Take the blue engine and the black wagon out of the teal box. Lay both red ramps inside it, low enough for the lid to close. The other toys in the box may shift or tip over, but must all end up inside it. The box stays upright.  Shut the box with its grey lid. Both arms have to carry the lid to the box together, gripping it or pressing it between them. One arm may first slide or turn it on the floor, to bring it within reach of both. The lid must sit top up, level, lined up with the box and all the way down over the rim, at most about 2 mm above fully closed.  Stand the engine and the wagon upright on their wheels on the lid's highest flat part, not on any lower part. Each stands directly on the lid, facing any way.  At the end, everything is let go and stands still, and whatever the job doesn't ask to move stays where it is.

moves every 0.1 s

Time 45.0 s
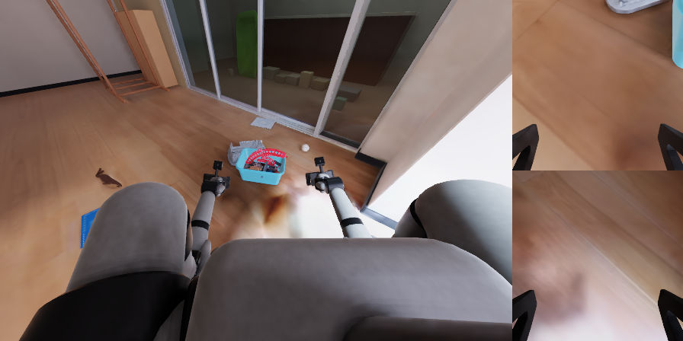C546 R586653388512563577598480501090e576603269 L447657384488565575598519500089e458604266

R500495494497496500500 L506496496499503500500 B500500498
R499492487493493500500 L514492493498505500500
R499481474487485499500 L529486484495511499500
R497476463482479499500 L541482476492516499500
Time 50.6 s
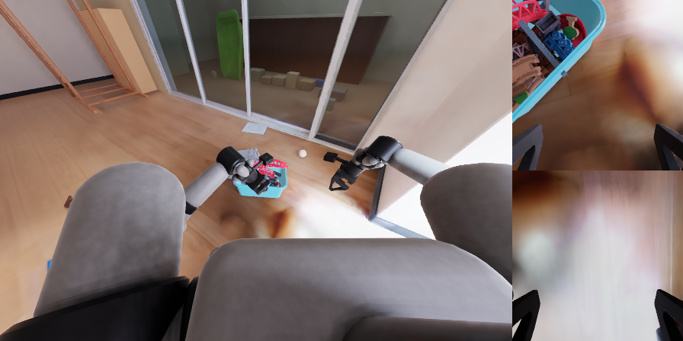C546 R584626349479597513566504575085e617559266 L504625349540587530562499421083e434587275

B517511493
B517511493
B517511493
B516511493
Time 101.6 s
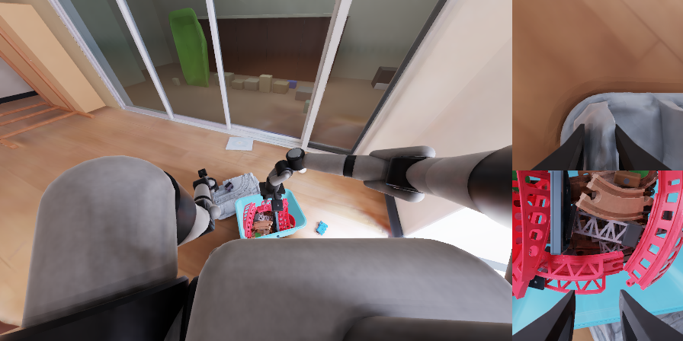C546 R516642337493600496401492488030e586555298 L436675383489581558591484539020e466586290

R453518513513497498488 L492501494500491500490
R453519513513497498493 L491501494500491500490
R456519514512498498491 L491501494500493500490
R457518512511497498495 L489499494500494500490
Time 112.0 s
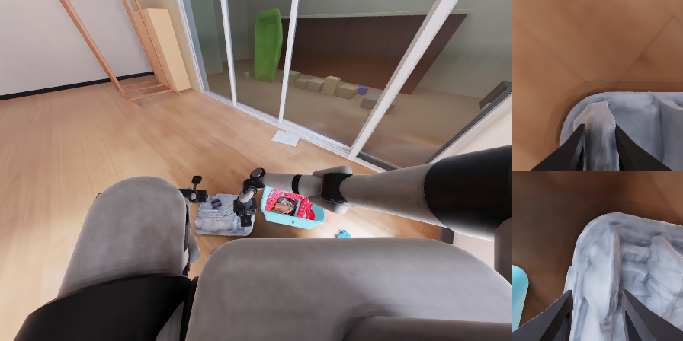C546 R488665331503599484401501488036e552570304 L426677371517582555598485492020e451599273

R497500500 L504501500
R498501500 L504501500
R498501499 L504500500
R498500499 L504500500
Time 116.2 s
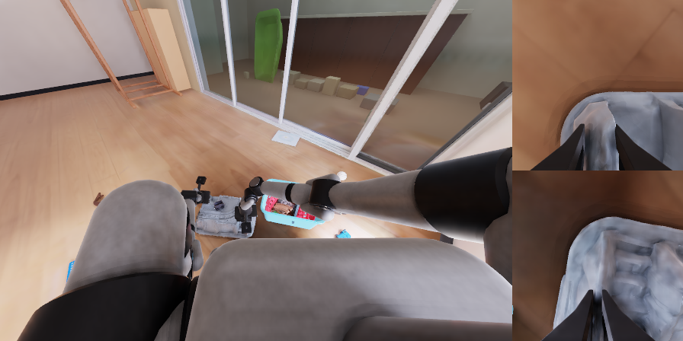C546 R489677329503599483400501490006e546574301 L429678371510582556599494490020e453601270

hold
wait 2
R499492499 L499492500
R499485499 L498485500
R496473501 L497473502
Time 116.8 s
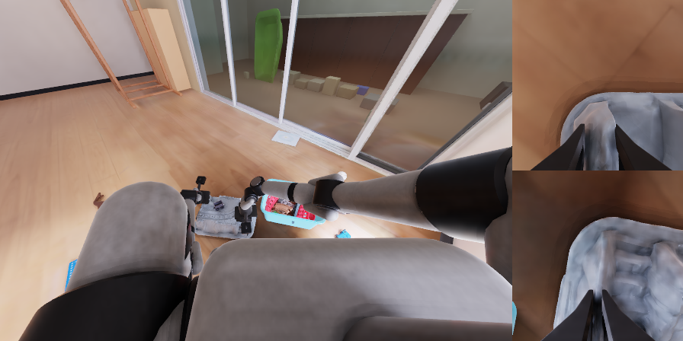C546 R489674327502598481400501491006e549574302 L429675369510583555599495491020e453602268

R496464504 L496463504
R497458506 L496457505
R498458505 L498458504
R499456505 L499457503
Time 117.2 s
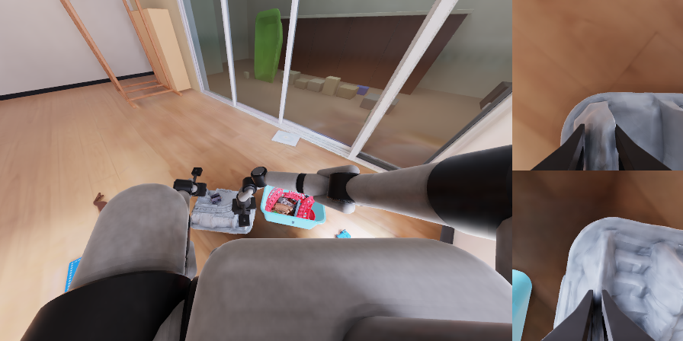C546 R488658329502598482400501491006e557569304 L428659371509583556599495491020e449602265

R500454506 L500455504
R500452507 L501453505
R500452507 L501452507
R507459506 L508458507
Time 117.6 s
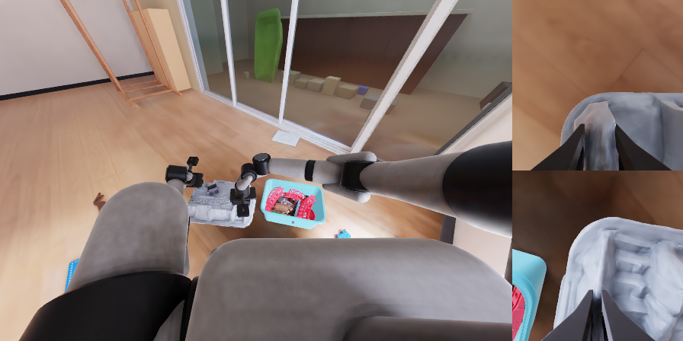C546 R488641330503598482400501490006e564561307 L428642372509583556599495491020e446600266

R513465505 L515464506501502500490
R527480501501501500495e527474501 L530480504
R539491500501502500495e532475497 L542491503500502499490
R545496501 L548499502500502499490
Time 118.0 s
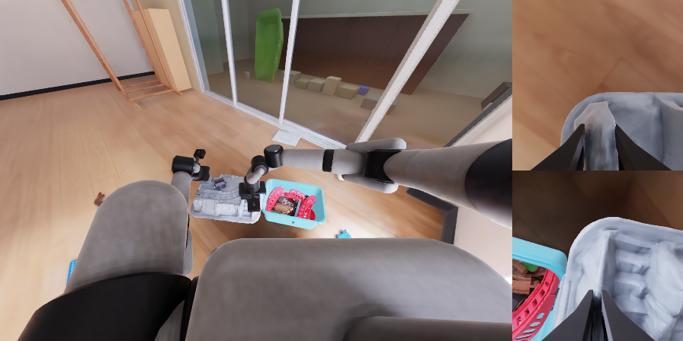C546 R499634330502598483400500492006e574553306 L440635373510582556599496489020e448600268

R545498499500502500495 L548499501
R545498498 L549500501500502499490
R545498498500502500495 L548499501
R544498498501502500495 L548498501501502499490
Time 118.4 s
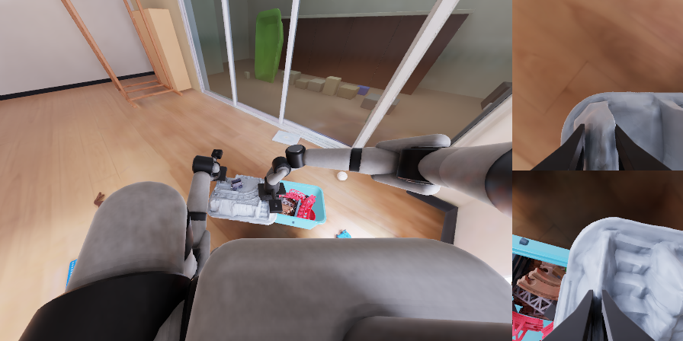C546 R518634329502598482400501494006e587548301 L460635373511583555599496486020e458603269

R544498499 L547498501
R544497498501502500495 L547499501500502499490
R544497498 L548499501
R544497499501502500495 L547499501
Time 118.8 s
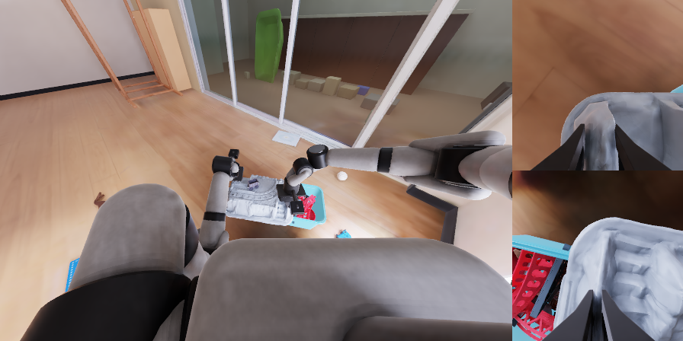C546 R536635328501598482400501497006e597542295 L479635374512582556599496484020e468605270

R544498498 L548499501500502498490
R543498497500502500495 L548499501
R544498497 L547500501
R544499498 L548500502500502499490
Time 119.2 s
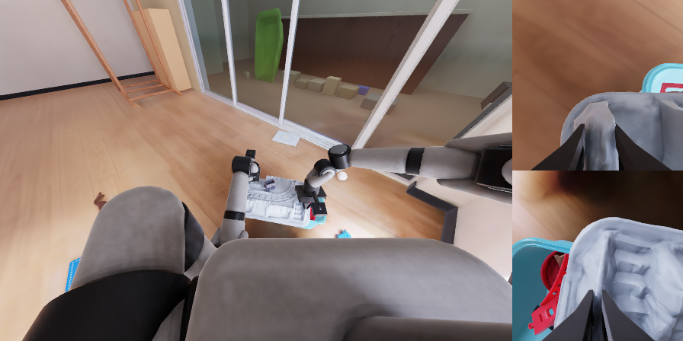C546 R554635326501598482400501498006e605538288 L498636373514583554598495482020e480605271

R543499499501502501495 L547499503e524495505
R542501500 L545501502
R541502499 L544503502501501499490
R538505498500502500495 L542507500
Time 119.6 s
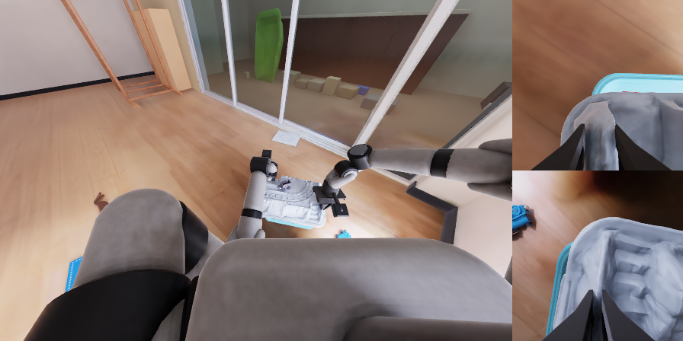C546 R571636326501599483400501499006e609535283 L515637374515582555598495480020e490603272

R536505498 L540507501500501499490
R526503500 L529504501
R516501501 L519501501
R507500502 L508500501e513497498
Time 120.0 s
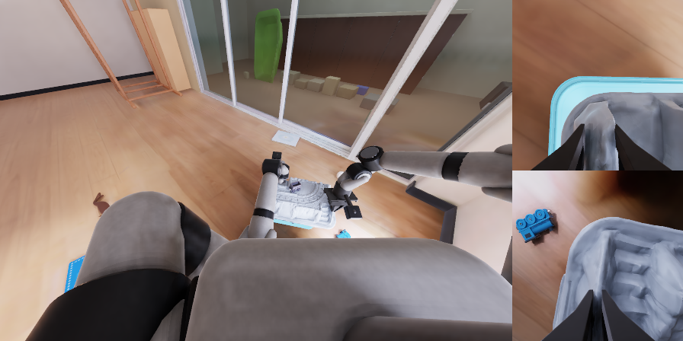C546 R580638325501598482400501500006e611535280 L525639374516583554598494480020e495602273

R501499502 L504498502e510498498
L502499501
L502499501
L502499501
L502499501
L502499501
L501499501
L501498501
hold
R494505506501501501495 L496501508501501501490
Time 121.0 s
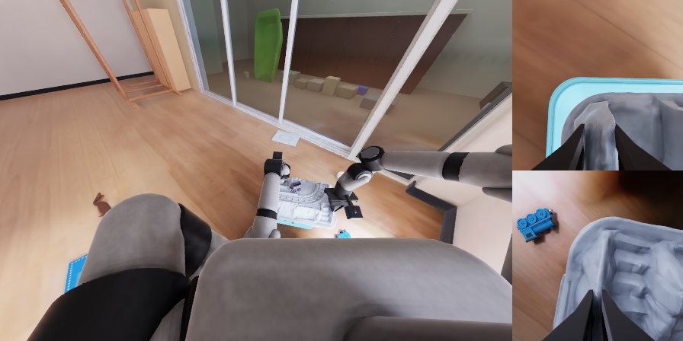C546 R581638326501598483400501501006e611535280 L526639374516583554598494480020e498601272

R489510512502502502495 L492503515502502502490
R487512515503501502495 L488504515503501502490
R488511512502500502495 L488503512503500502490
R491508508 L492505507
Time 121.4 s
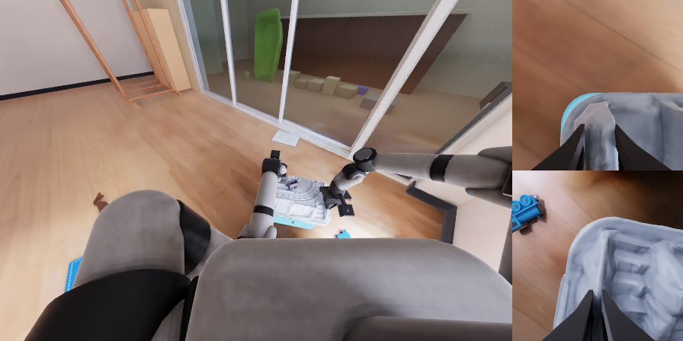C546 R578642330498599486400499502006e610539283 L523641379515581557598497479020e496600275

R493506506 L493505505
R493503506 L493503505
R493502506 L493502506e501497504
R493501506 L493501505e501498504
